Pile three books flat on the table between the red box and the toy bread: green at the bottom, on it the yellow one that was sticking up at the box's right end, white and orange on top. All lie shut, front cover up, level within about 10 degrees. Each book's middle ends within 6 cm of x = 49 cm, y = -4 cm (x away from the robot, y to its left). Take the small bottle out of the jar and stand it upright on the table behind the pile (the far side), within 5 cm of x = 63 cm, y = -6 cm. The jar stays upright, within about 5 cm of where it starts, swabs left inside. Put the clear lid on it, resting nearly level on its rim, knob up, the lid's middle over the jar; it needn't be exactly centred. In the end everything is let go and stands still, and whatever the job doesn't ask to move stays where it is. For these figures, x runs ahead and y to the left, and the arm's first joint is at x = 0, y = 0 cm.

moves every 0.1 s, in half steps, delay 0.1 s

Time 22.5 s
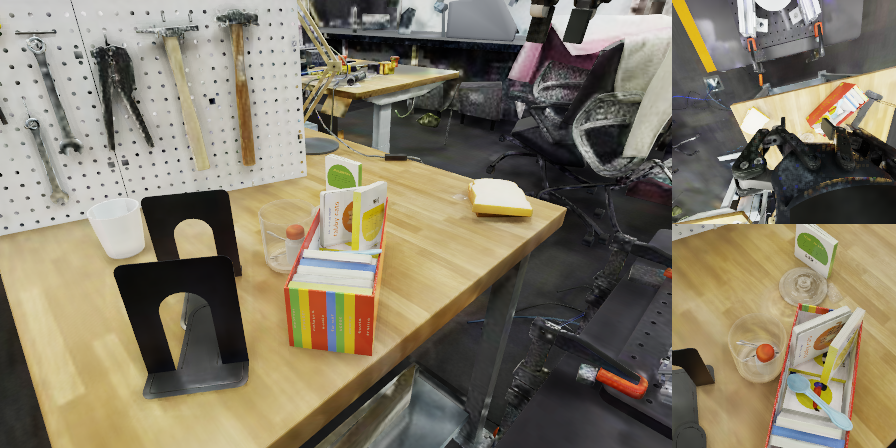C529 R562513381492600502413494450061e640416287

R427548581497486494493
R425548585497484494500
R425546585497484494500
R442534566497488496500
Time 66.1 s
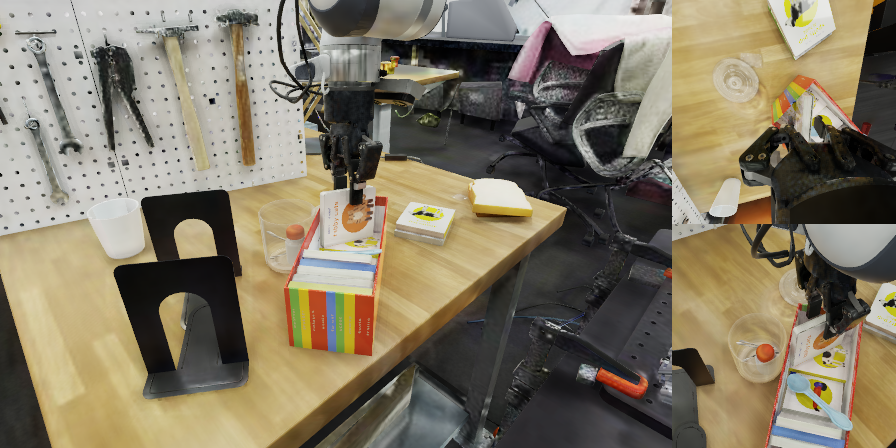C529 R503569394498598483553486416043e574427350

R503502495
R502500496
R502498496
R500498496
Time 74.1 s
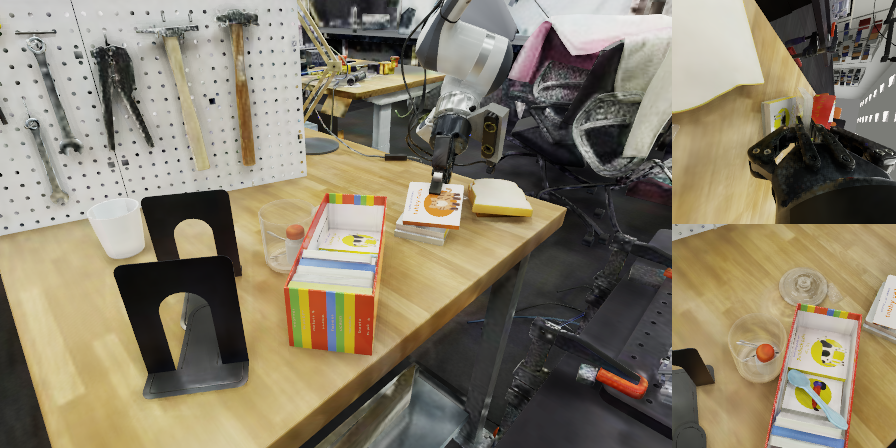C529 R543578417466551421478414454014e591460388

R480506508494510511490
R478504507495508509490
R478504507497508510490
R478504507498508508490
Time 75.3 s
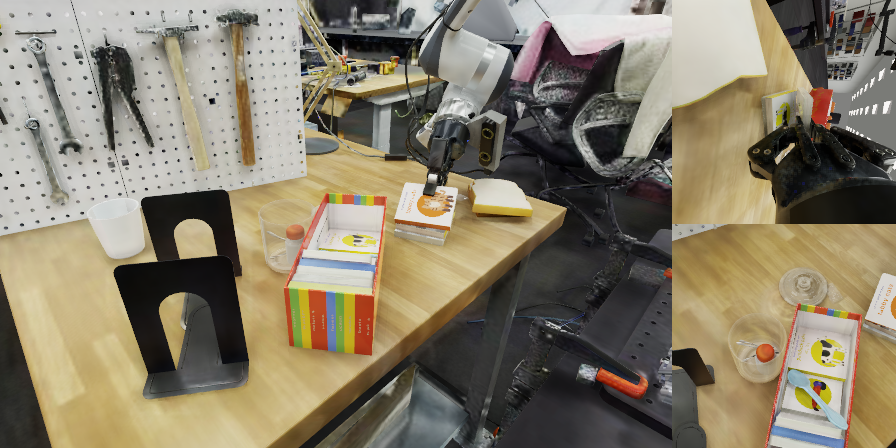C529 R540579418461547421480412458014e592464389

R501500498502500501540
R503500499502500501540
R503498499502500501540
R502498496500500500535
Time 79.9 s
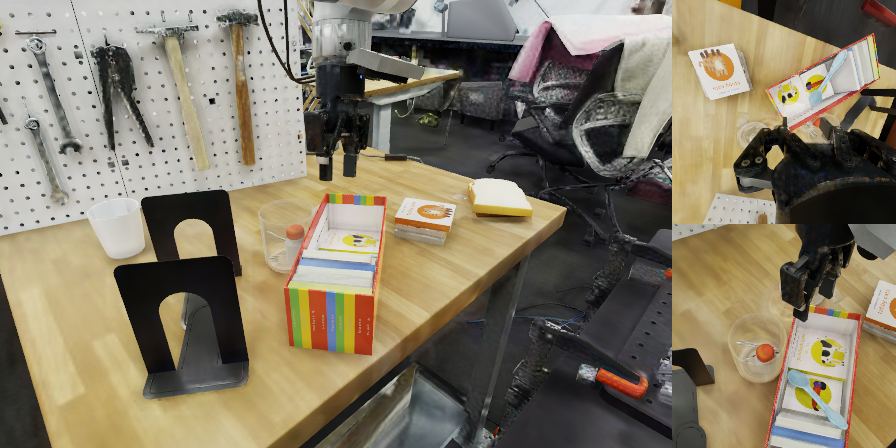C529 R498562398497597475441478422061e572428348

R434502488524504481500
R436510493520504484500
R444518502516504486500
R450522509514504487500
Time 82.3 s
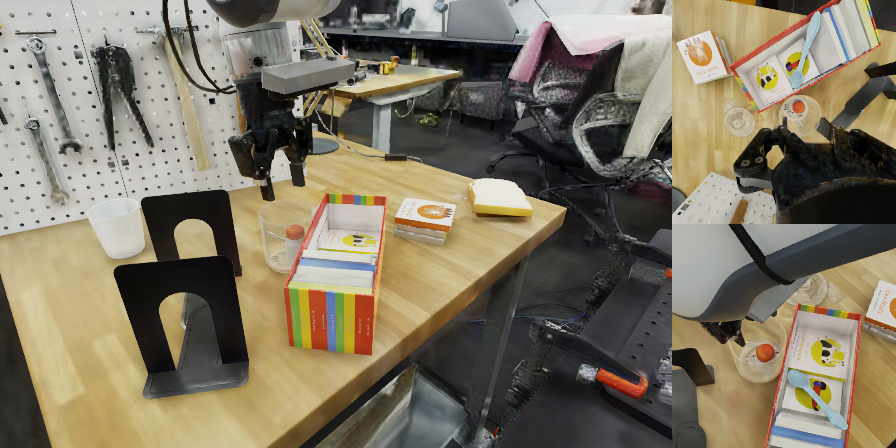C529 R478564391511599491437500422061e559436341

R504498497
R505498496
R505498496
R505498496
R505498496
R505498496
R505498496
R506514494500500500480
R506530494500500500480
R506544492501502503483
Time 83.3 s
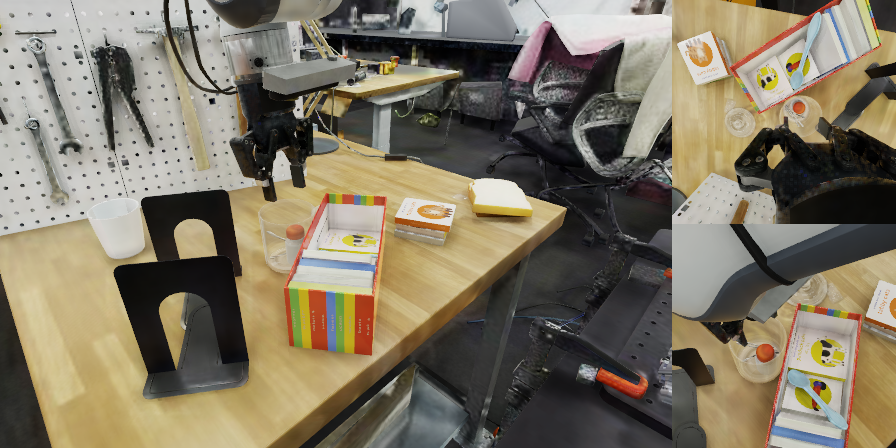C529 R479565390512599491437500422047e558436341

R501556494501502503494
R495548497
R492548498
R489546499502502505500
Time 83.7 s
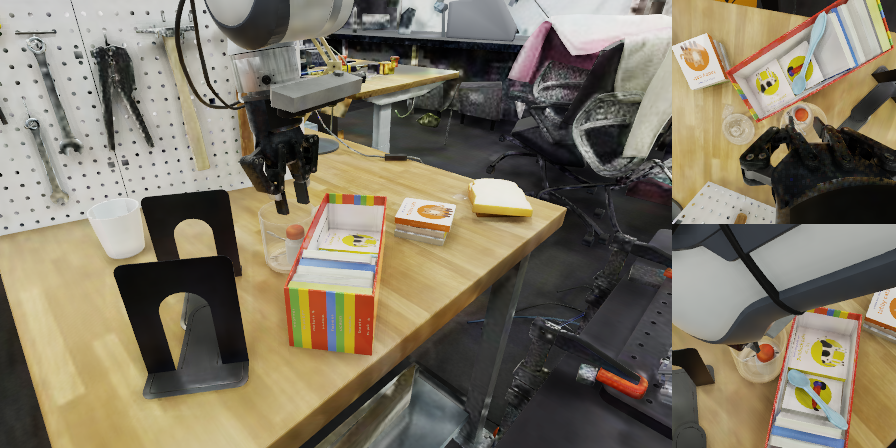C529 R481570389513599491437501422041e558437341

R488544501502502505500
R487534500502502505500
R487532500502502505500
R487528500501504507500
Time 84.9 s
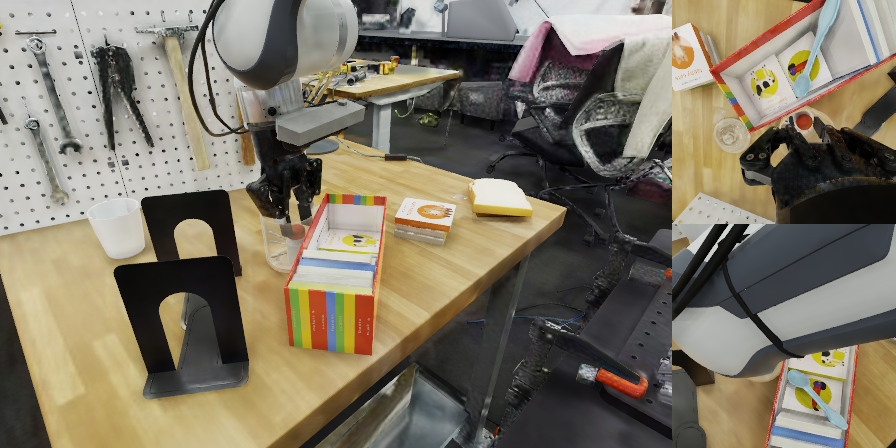C529 R482579388513599492437502422041e555441342

R486512501499504506500
R486512501499504506500
R488512501499504506500
R491510500
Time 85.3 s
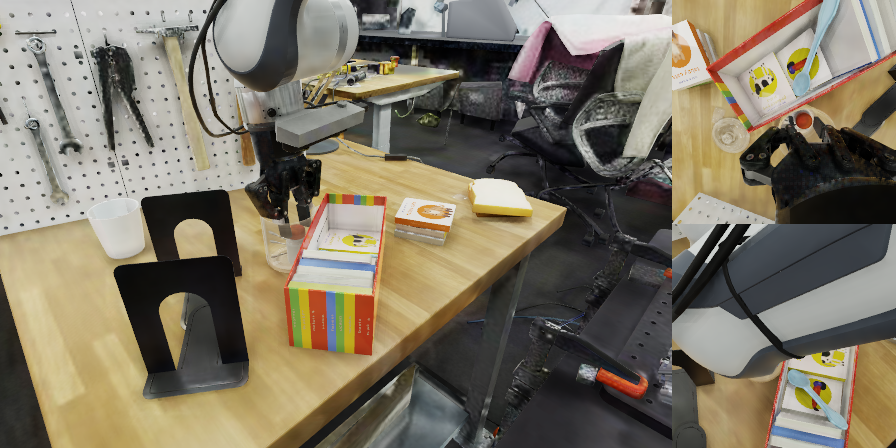C529 R481579388511599492437501422041e555441342

R494506499
R496502500
hold
R497496501
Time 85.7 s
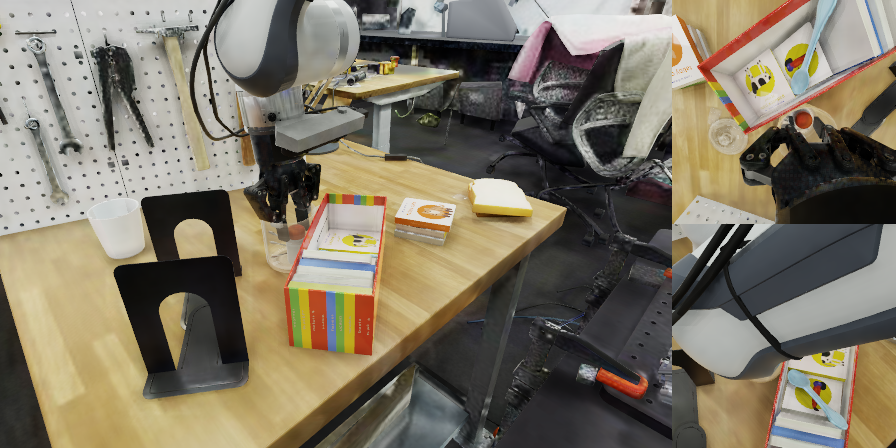C529 R480580388509599492436500423041e555442343

hold
hold
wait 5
R503500499499498497460
R503500499499498497460
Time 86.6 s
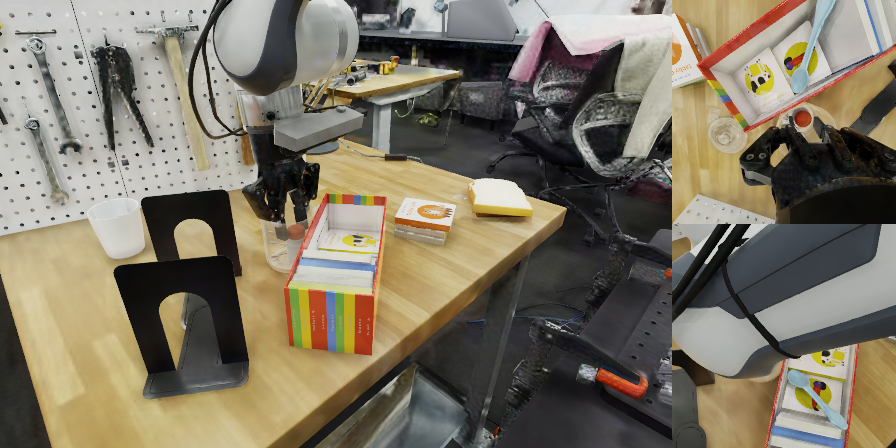C529 R480580389509599492436500423037e555442343

R503500499499498497464
R504500497499498497471
R503500499499498497472
R503500499501498498472
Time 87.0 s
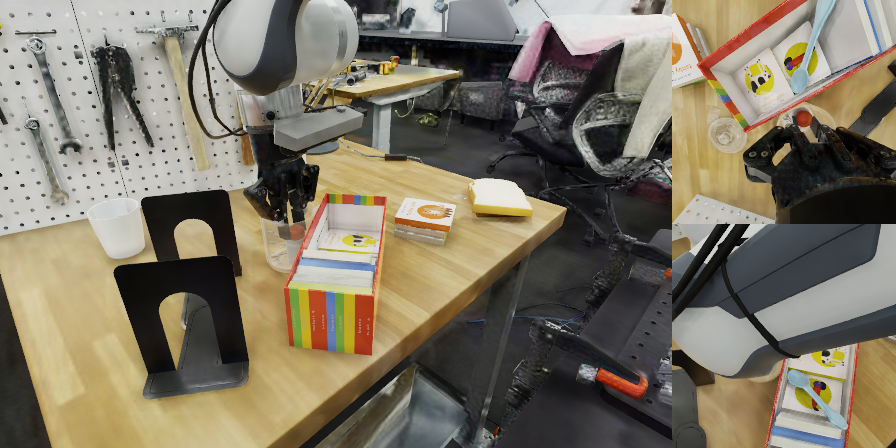C529 R480580388510599492436500423029e555442343

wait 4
R498474504
R496450507
R494408511
R498372512
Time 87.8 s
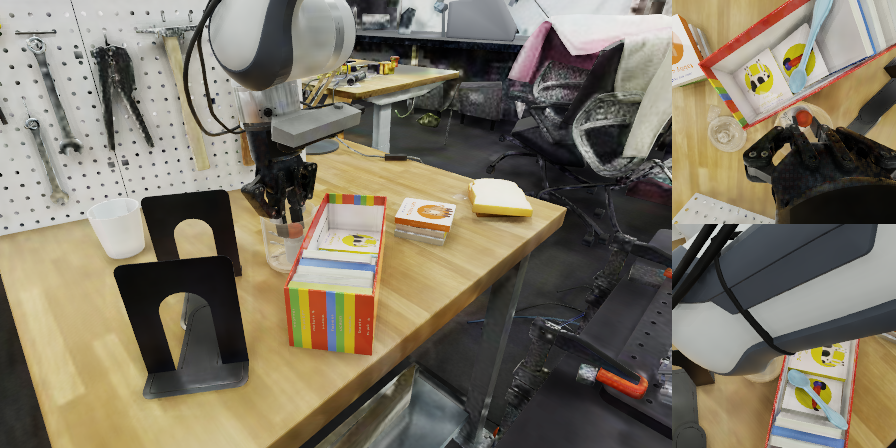C529 R479577388510599491437499423029e556440342

R504348509
R509338505
R513382500
R514430499
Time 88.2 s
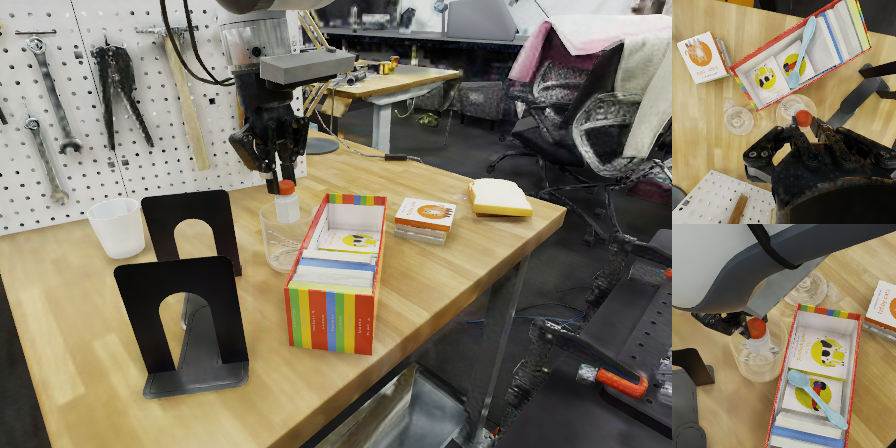C529 R477558390509599491438499422029e560434341

R516474500
R518500500504504497490
R518506500504504497490
R515504501504504497490
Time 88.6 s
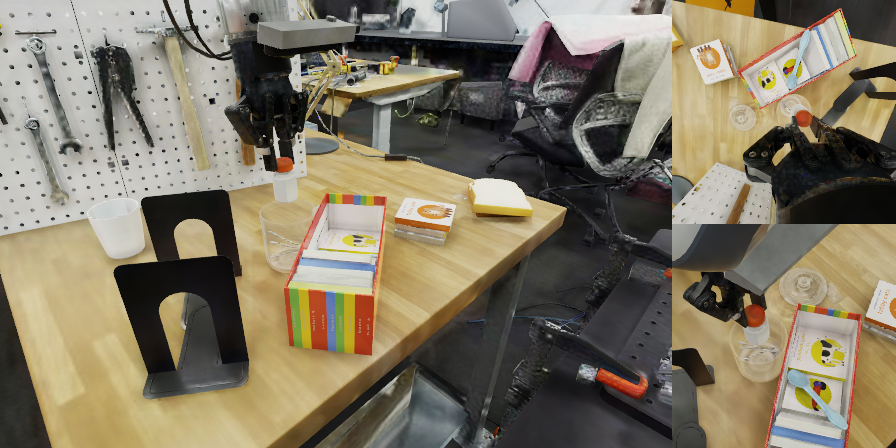C529 R477552389509599490438498422029e563431339

R510500503
R505496503
R502494501
R500494500
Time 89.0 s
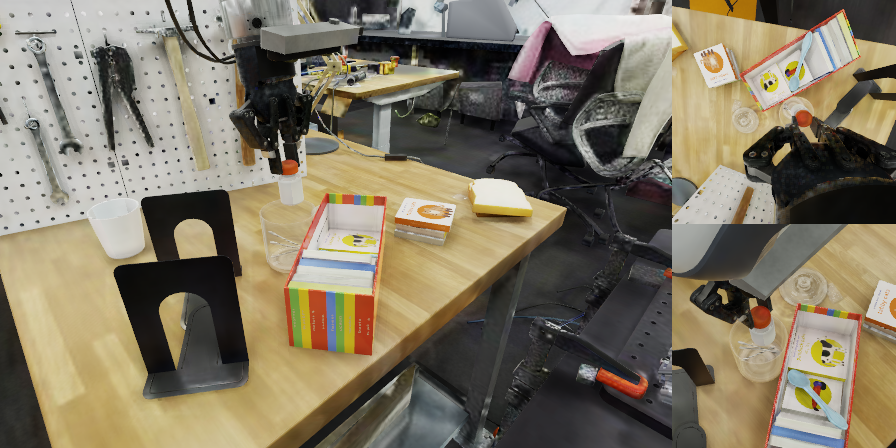C529 R479553390511599491437500423029e564431339

R500496500
hold
hold
hold
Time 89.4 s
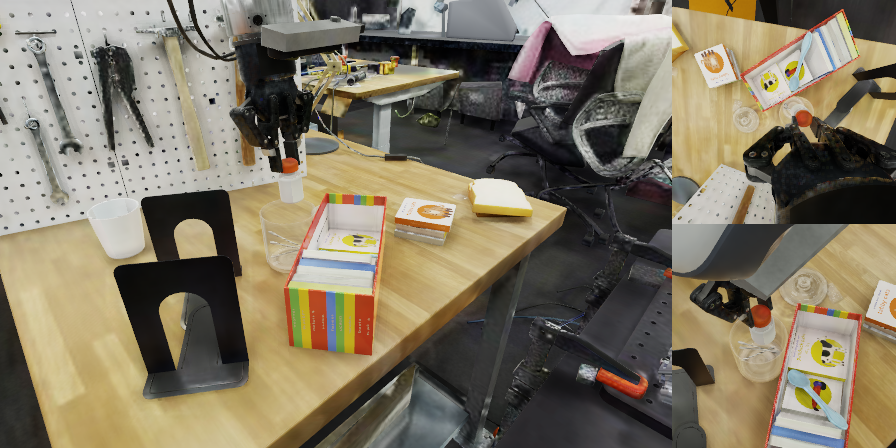C529 R479552389510599492436500423029e564430339

hold
R516500525
R534500547
R533500545
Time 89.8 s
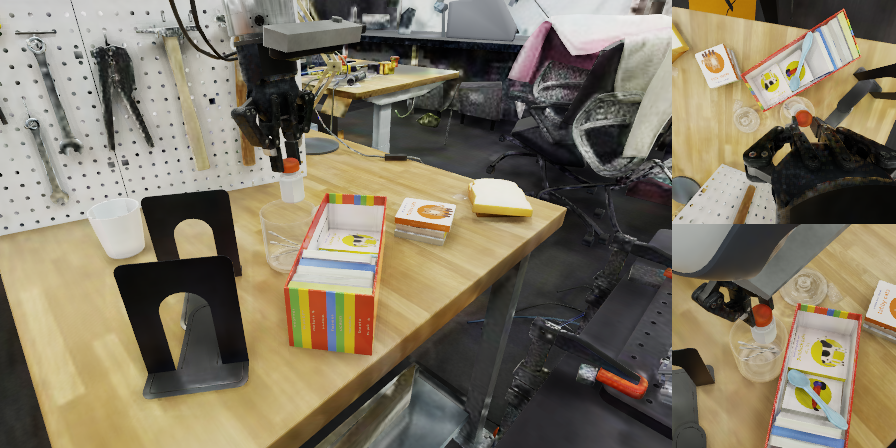C529 R480552391510599492436501423029e565430339

R542500557
R547500561
R553500571
R542498557
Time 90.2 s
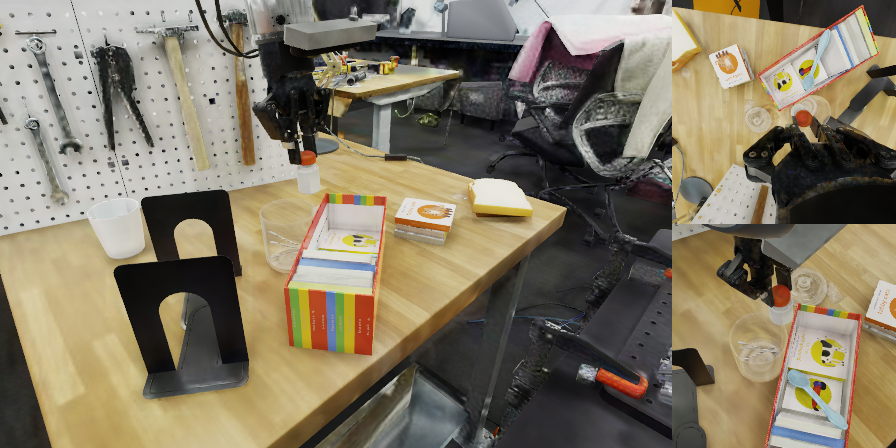C529 R486552399511599493435501424029e566429341

R546498558
R547498561
R552500568
R541500556
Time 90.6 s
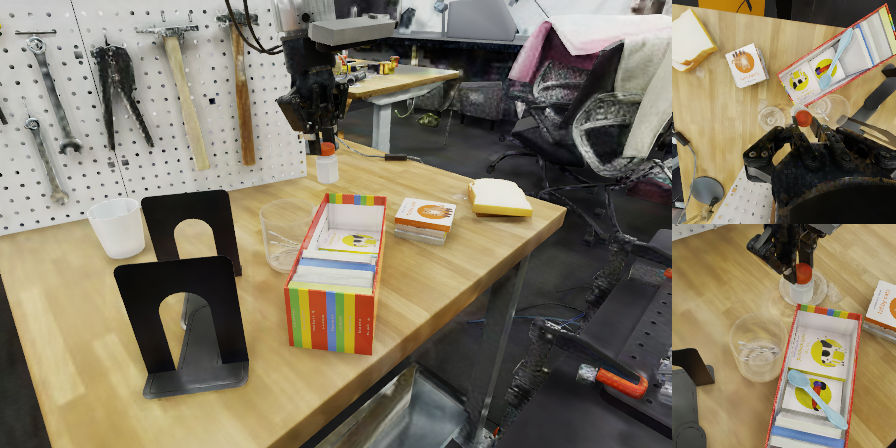C529 R494552409511599493435501424029e568429345

R544500558
R545500560
R551502570
R540502557
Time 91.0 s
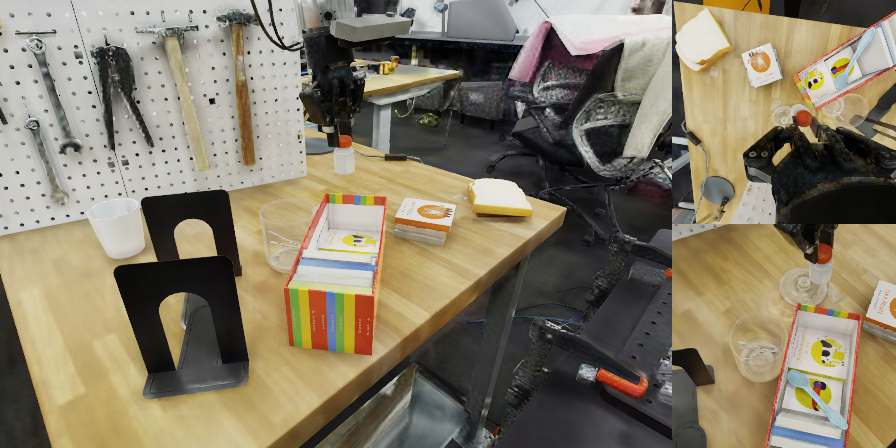C529 R502552419510599492435501424029e570429348

R542504561
R540506565
R545508574
R534510564
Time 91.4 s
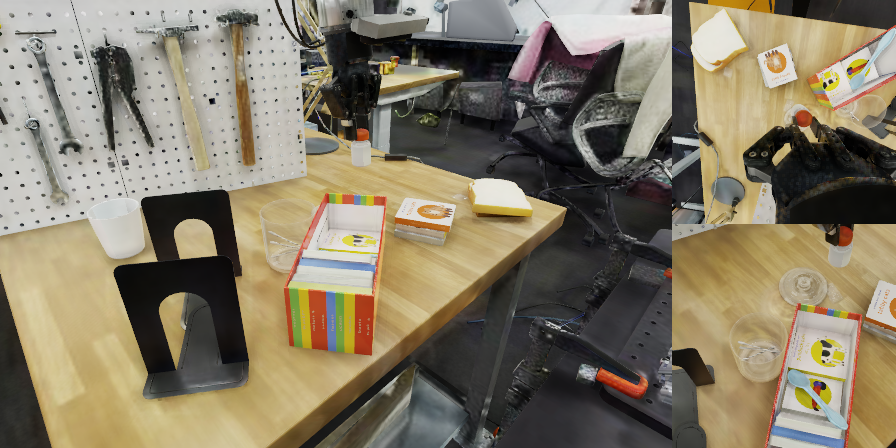C529 R510552427510599492435501424029e573429351

R532524567
R530538571
R533550579
R521546568
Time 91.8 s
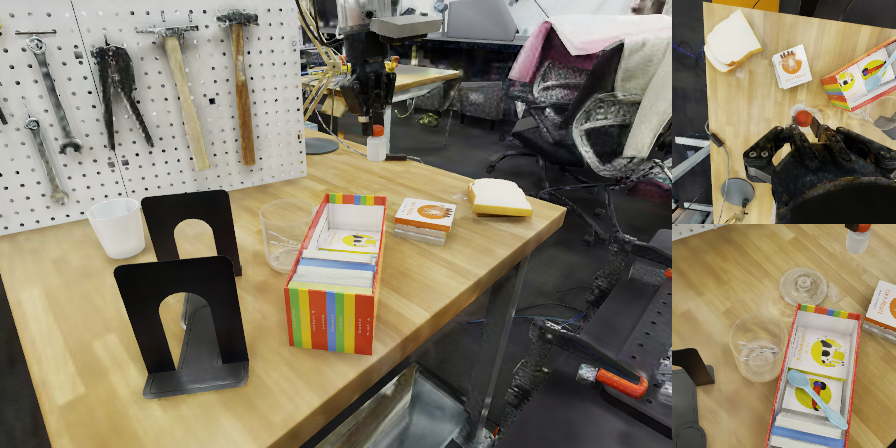C529 R517554435510599492435501424029e574430354

R511566556
R500582543
R495594536
R491584529
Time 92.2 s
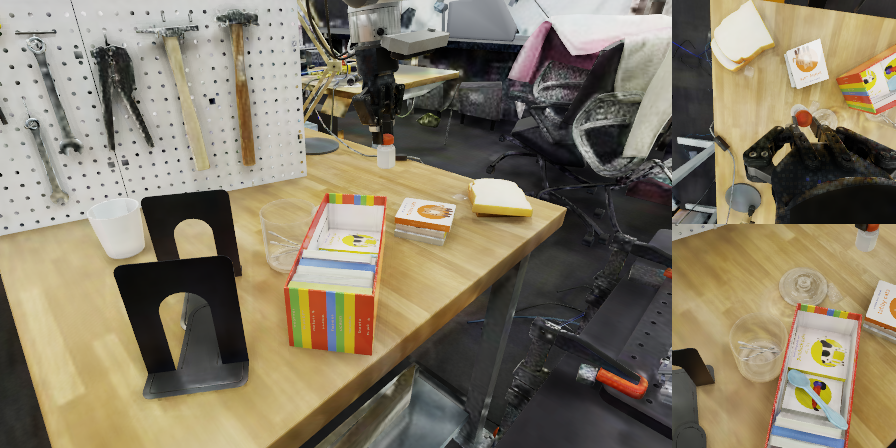C529 R521560440511599493435502424029e573434358

R487578525496496503490
R481568519495498504490
R477562517494498506490
R476556515494498506490
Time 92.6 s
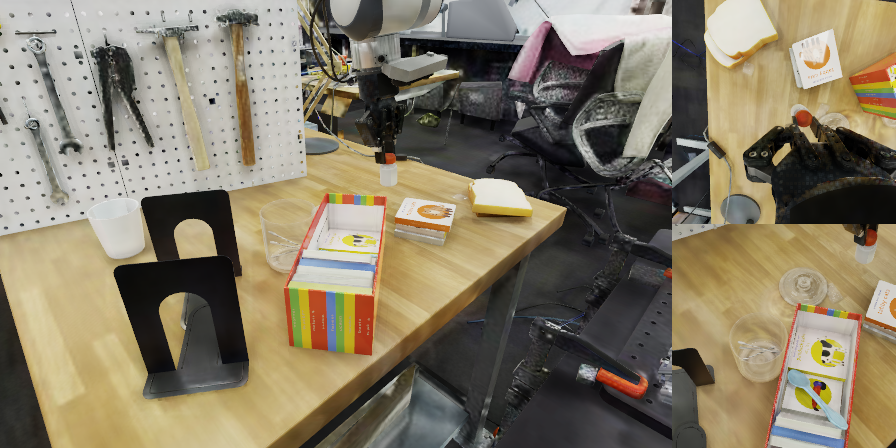C529 R523571441513599494436503423029e570439361

R478550516496498507490
R479546514496498507490
R477540513496498507490
R478538511494500508490
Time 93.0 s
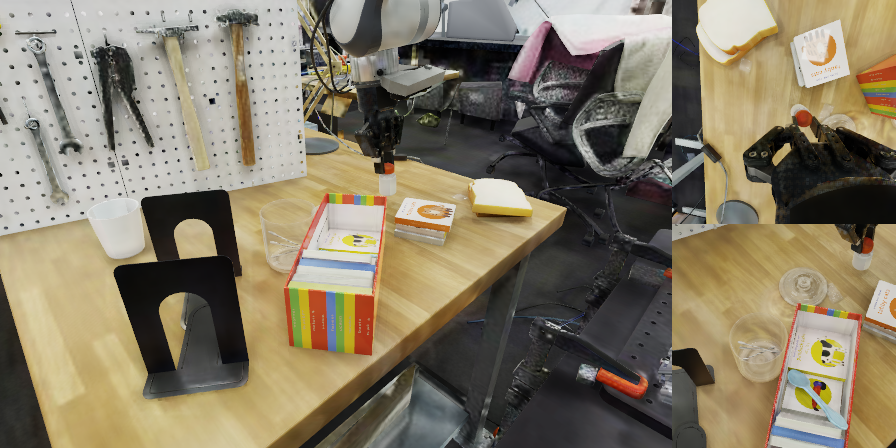C529 R523575442513599494436504423029e569442363

R478538511494500508490
R480538512494500508490
R480534512494500508490
R478528511494498506490
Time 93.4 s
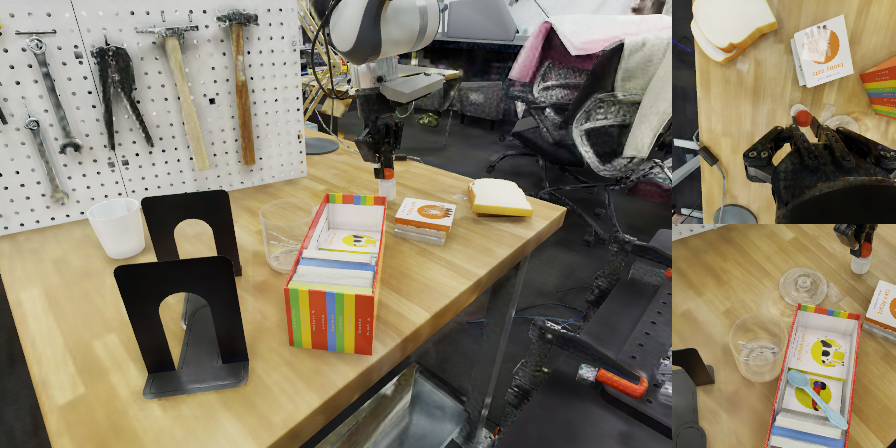C529 R523578442513599494436504423029e568443364

R476522510494498508490
R476520510495498509490
R479518509495498509490
R479518509494500506490
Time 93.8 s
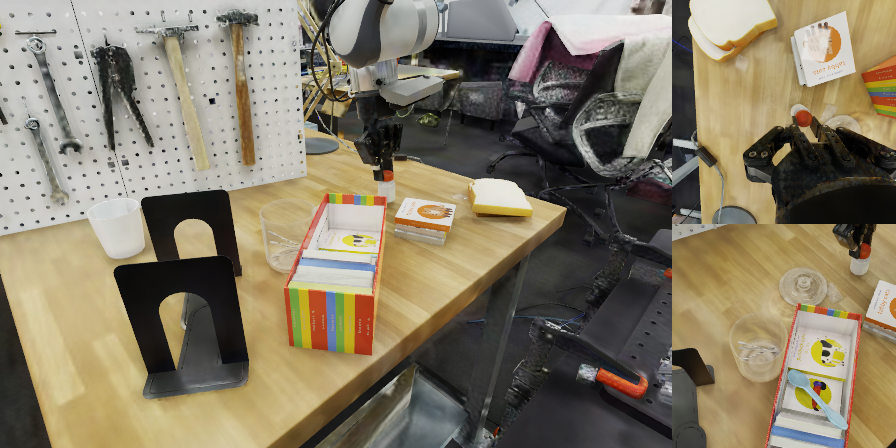C529 R522579442513599494436503423029e568444364

R484516509494500506490
R489514508
R494508503
hold
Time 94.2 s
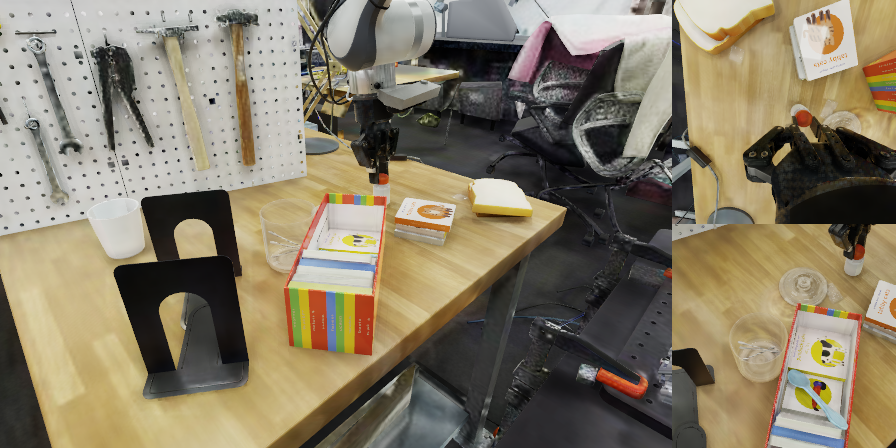C529 R520582444509599492436500423029e568447366

R500496496
R502496492
R504496493
R503496495
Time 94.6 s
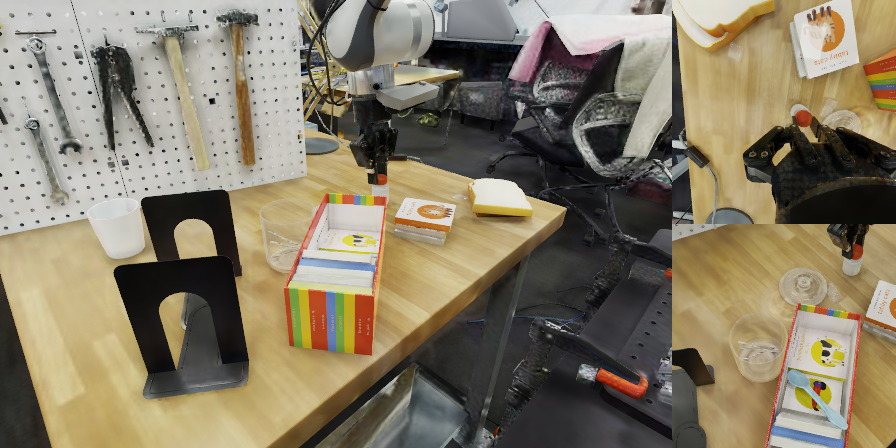C529 R520582444509599492436499423029e568447367

R503496495
R504496497
R504496497
R502496496
R502496496
R504496497501500498516
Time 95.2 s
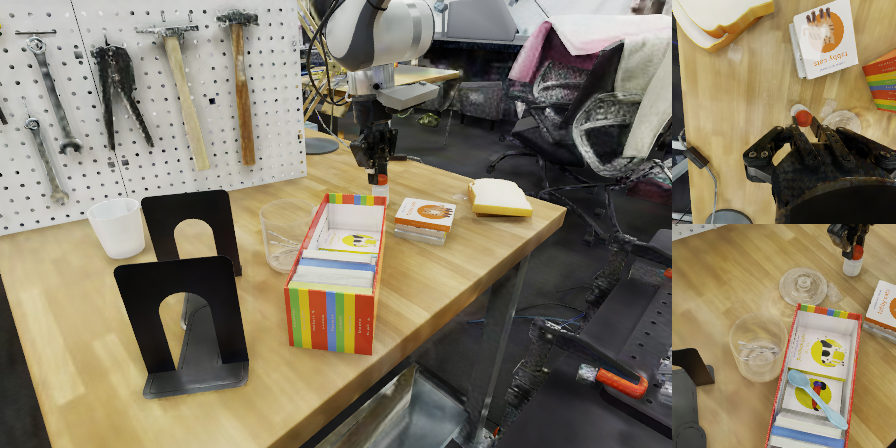C529 R520582444509599491436499423029e567447367

R504496497501500498516
R501496498501500498516
R503496499501500498508
R503496499
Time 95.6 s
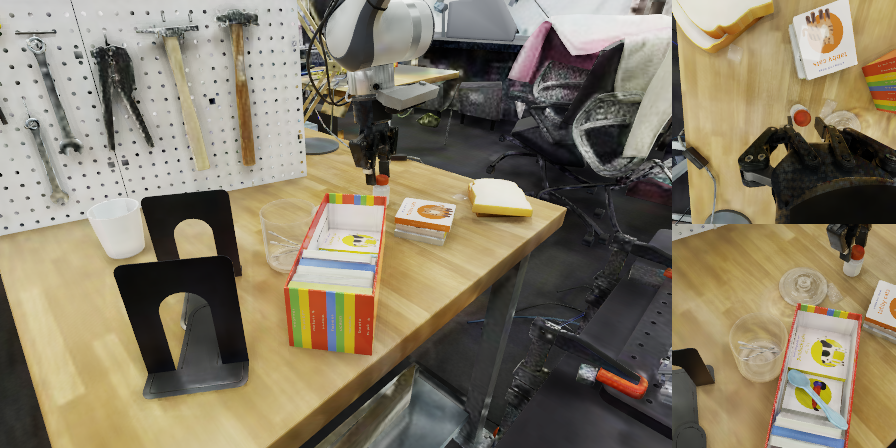C529 R520582443510599491436499423045e567447367

R504496502
R504498502
R504500500
hold
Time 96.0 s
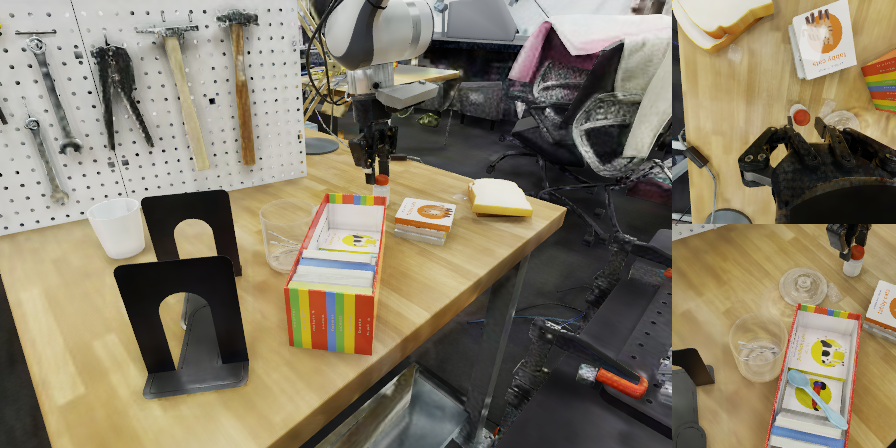C529 R520581443510599491436499423045e567447366

hold
hold
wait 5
R501472503
R501446503
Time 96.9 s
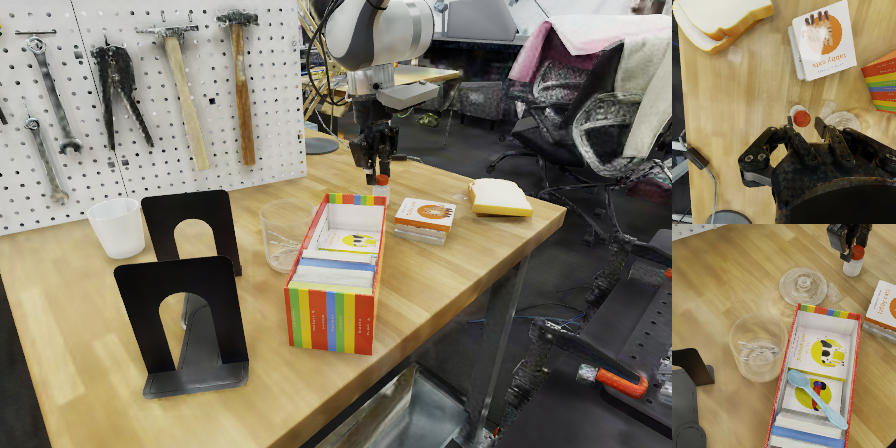C529 R520581443510599491436500423045e567447366

R479428489503490504500
R460420474503478506500
R437446457504466509500
R424476446503456511500
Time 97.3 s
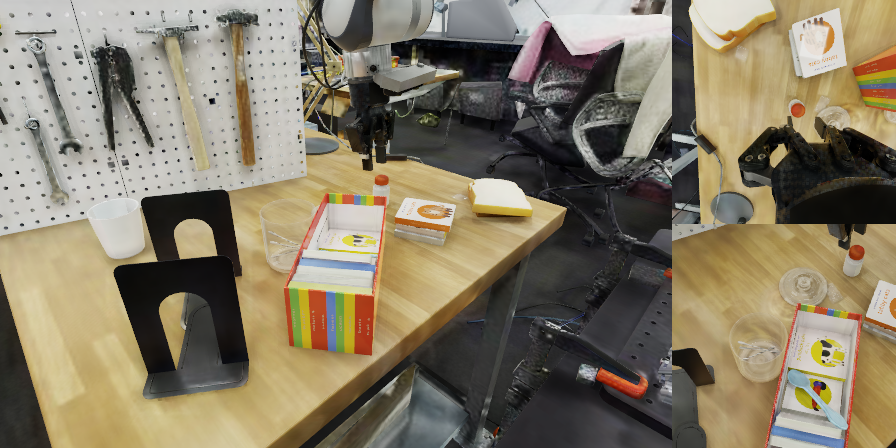C529 R516572443509599494440501420045e569443363

R442500456502464510500
R444516465503464511500
R448520474505466512500
R446518478506466514500
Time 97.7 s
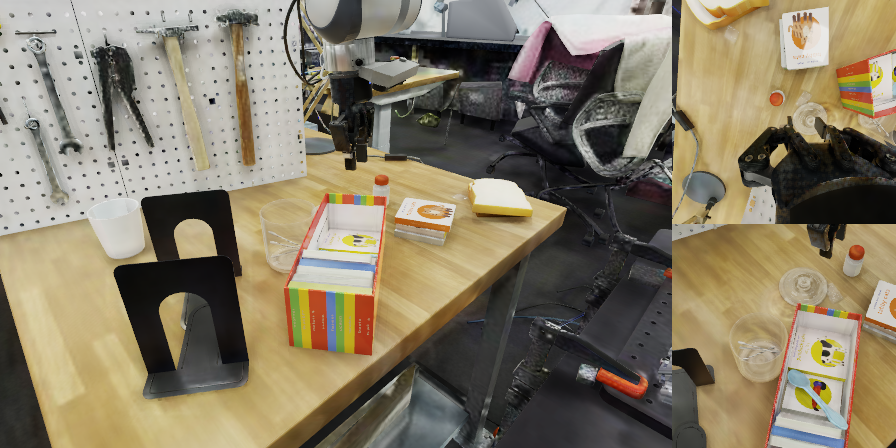C529 R507570435507600496454500411045e568440360

R452524484505472512500
R463528489504476509500
R471530496502482508500
R475532500503484506500
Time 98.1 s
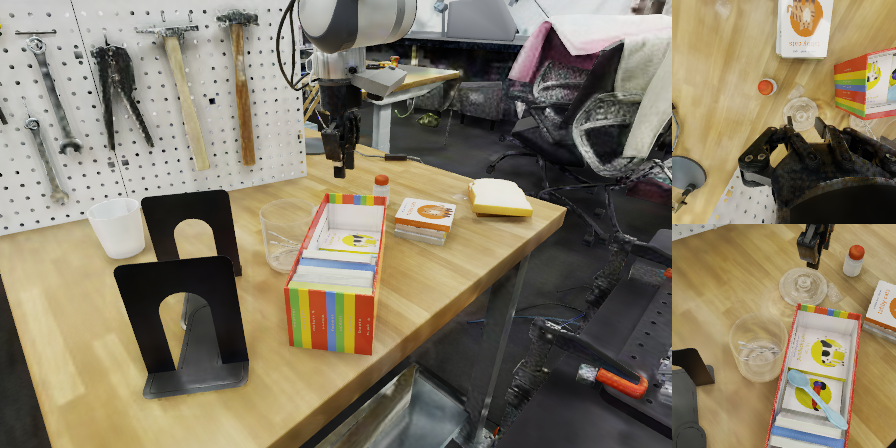C529 R501572431503600498464500407045e567440359

R478534504503486506500
R477534506503488506500
R477534506503488506500
R477532506502490505500
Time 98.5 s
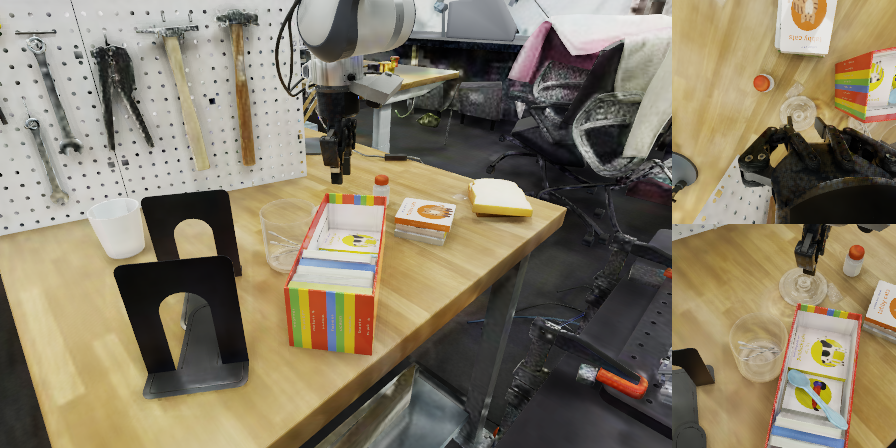C529 R500575429502600499468500405045e566441359

R477530506502490505500
R479524509502492505500
R480520512502492505500
R482516513502494505500
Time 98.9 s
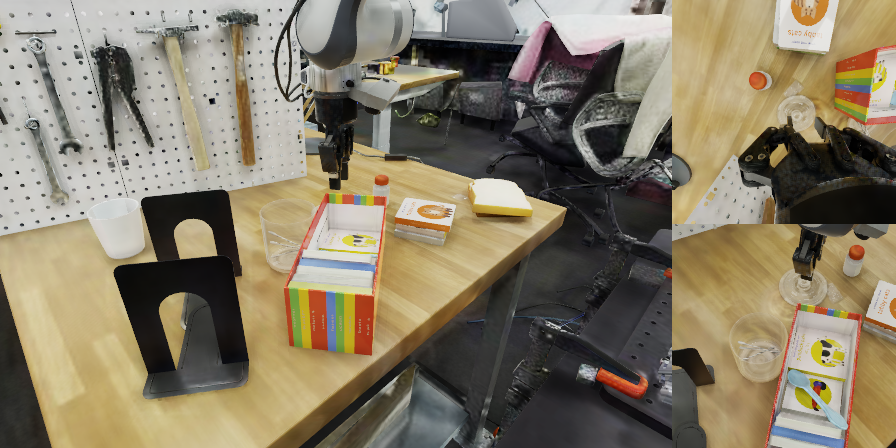C529 R499577428502600499470500404045e566442360

R484516514502494505500
R484516514502494505500
R484516514502494505500
R484514512502496505500
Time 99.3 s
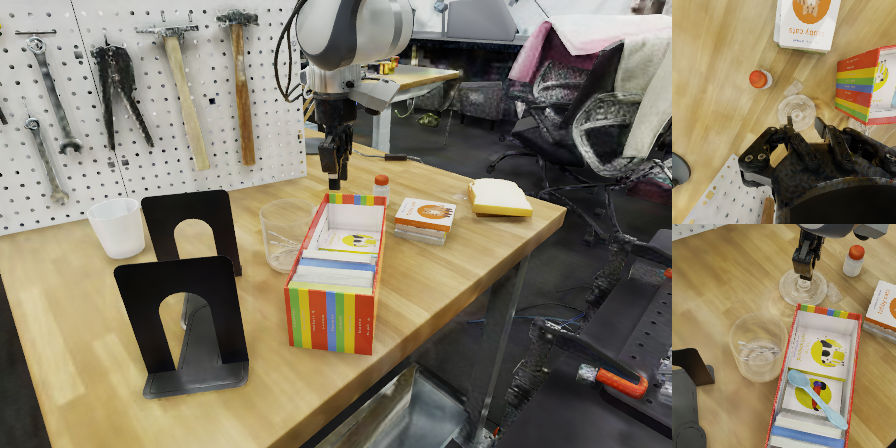C529 R498577429501600500472500404045e565442360

R487512511
R491506509
R494502506
R496498503
